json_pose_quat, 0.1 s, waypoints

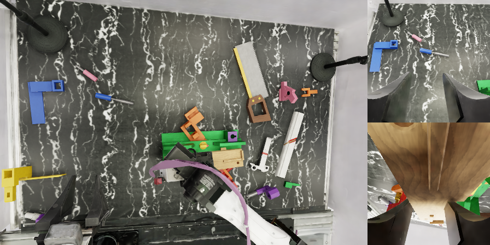R 280 -12 74, -13 -15 -98, 99 9 -15, 42. L 304 303 267, 97 1 -26, 1 -100 0, 43. Camera 458 179 723, -6 -18 -98, 2 -98 18
{"right": {"position": [0.280, -0.012, 0.074], "rotation": [0.003, 0.668, 0.737, -0.102], "gripper": 0.042}, "left": {"position": [0.304, 0.303, 0.267], "rotation": [0.002, -0.794, -0.005, -0.608], "gripper": 0.043}}

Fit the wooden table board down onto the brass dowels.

{"right": {"position": [0.279, -0.013, 0.070], "rotation": [-0.006, 0.670, 0.736, -0.096], "gripper": 0.000}, "left": {"position": [0.303, 0.303, 0.267], "rotation": [-0.001, -0.794, -0.002, -0.608], "gripper": 0.044}}
